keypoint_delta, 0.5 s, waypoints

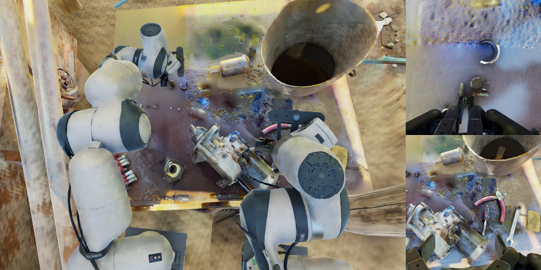R 180 750 231, 4 90 44, 100 0 -9, 89. L -198 1125 634, 0 100 0, 7 0 -100, 12. Camera 1139, -3 95 32, 100 3 0

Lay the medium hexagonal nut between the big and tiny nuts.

R500500500495500500504500500 L499468498500501510501501488
